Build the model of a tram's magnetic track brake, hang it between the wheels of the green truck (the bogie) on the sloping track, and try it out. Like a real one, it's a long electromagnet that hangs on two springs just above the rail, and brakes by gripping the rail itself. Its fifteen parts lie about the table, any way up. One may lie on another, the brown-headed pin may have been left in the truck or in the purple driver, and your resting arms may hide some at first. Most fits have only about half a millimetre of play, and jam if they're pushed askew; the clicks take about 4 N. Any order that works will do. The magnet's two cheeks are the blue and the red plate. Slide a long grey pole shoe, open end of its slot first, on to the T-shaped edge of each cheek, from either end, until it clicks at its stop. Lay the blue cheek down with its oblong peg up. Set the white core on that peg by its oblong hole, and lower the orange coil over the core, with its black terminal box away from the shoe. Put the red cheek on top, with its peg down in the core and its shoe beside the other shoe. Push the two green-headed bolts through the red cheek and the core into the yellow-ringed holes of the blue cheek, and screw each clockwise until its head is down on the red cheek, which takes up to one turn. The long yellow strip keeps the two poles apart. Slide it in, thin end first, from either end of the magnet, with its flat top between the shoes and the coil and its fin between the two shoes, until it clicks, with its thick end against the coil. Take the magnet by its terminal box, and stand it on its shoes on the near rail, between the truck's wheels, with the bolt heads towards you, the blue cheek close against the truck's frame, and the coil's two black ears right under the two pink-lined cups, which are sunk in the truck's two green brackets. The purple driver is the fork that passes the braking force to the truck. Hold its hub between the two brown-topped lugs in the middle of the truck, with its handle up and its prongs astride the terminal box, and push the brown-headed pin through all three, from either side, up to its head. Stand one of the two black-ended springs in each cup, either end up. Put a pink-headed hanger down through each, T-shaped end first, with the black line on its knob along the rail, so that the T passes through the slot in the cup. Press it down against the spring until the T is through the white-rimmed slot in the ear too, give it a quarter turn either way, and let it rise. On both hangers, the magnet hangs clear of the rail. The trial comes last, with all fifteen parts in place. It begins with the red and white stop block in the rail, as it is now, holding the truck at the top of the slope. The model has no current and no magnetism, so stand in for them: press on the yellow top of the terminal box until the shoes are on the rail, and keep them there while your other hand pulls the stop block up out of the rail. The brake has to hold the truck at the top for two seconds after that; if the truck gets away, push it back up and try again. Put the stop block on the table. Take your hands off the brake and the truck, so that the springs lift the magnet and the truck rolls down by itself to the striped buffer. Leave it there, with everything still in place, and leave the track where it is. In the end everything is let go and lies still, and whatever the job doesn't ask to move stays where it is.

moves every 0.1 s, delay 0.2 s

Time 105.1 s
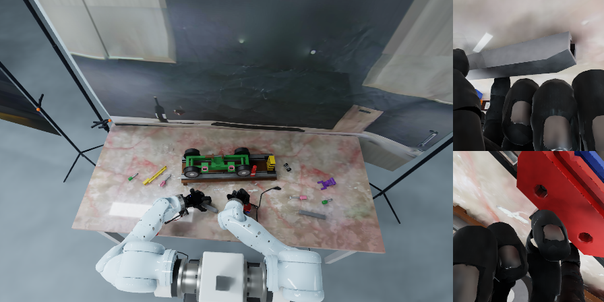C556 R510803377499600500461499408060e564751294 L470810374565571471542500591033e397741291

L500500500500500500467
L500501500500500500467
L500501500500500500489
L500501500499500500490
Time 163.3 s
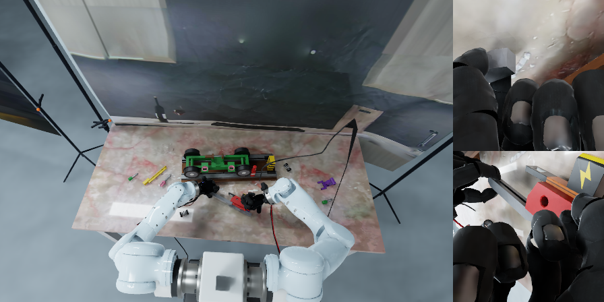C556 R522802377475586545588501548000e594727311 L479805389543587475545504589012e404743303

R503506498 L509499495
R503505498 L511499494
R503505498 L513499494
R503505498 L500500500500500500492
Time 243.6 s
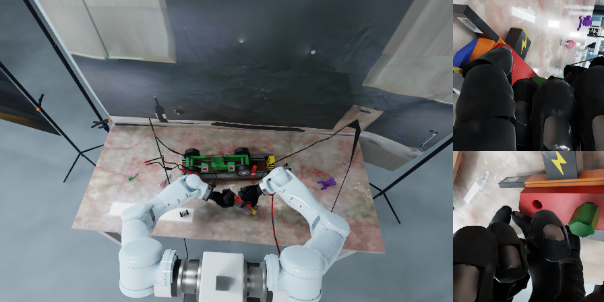C556 R522798375500600500599500514028e591723320 L503803382542585533583479448000e411731329

L499502499
L499502499
R499499499 L499502499
R499499499 L499502499
L499502499
hold
R501501500500500500470
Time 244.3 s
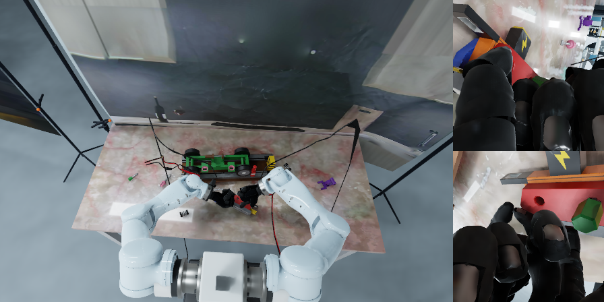C556 R521797375500600500599500515028e591723320 L503803382542585533583479448000e411731329

R500500500500500500470 L499501499
R499500500500499500486
R500500500500499500487
R500500500500500500487
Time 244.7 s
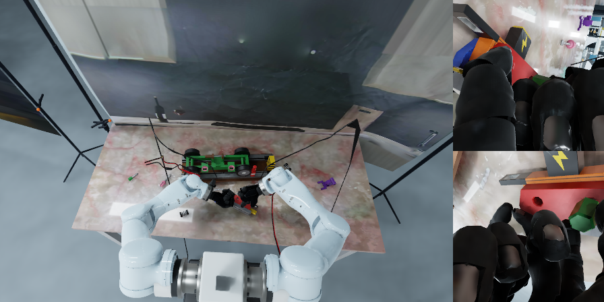C556 R521797375500600500599500515016e591723320 L503803382542585533583479448000e411731329

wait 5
L499502500
hold
hold
R499501500500510500490 L499501500
R499503500500520500490
R498503499501527500490 L499500500
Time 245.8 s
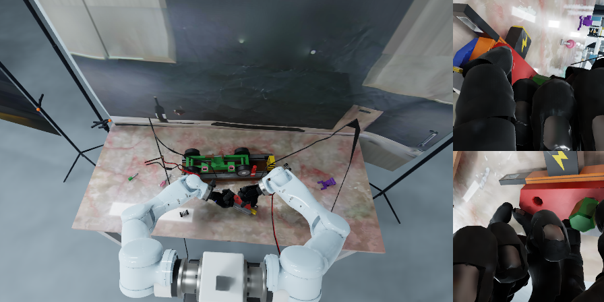C556 R521797375500600500599500512016e592724318 L503803382542585533583479448000e411731329

R498502499501532500490
R498502498500539500490
R498501498500545500490e502520449
R499502498500548500490e495519452
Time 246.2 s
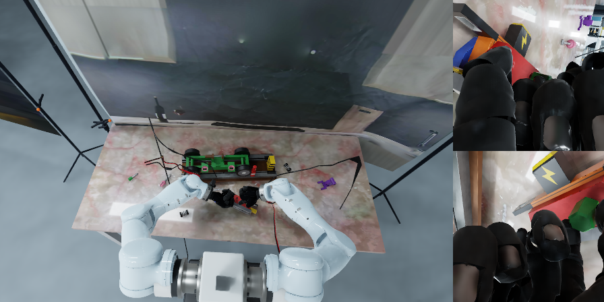C556 R521798376500600500595500469016e595731303 L503803382542585533583479448000e411731329

R499502496499548500490 L500499500
R499501496499547501490
R498502497499546501490 L499500501
R498502498499545500490 L499501502
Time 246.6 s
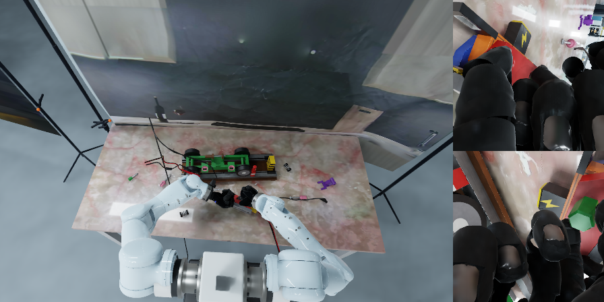C556 R520798377500600501552500415015e589740286 L503803382542585532583479448000e411731329

R497502498499545501490 L499501502
R497502499500546501490 L499501502
R497503500500546501490 L499501502
R497503500499545501490 L498501502
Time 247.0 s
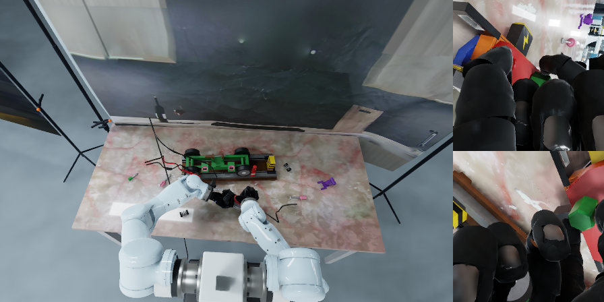C556 R521798377501600501485501401015e569751278 L503803382542585532583479448000e411731329

R498503501499545501490 L498501502
R497502501499526501490 L498501502
R497502501499506500490 L498501502
R500501501500500499492 L498500502
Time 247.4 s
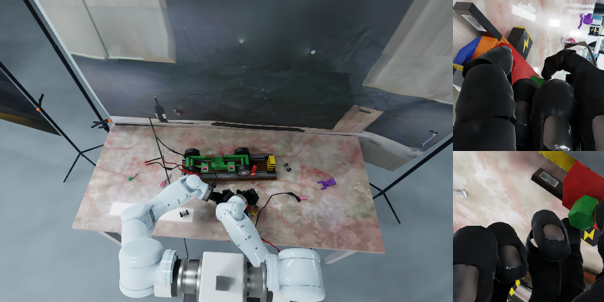C556 R521799377500600500429500429013e544754282 L503803382542585532582479447000e411731329

R501500501501500500495 L498500502
L498500502
L499500503
L499501503
